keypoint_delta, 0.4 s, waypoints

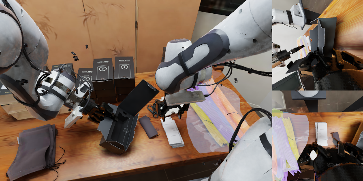R 158 626 459, 4 98 -22, -98 -1 -19, 70. L -102 646 456, 77 62 -14, -61 79 11, 54. Camera 720, 0 70 71, 100 0 0

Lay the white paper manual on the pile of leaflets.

R500501499497499499506500500 L500500500490512502509488498
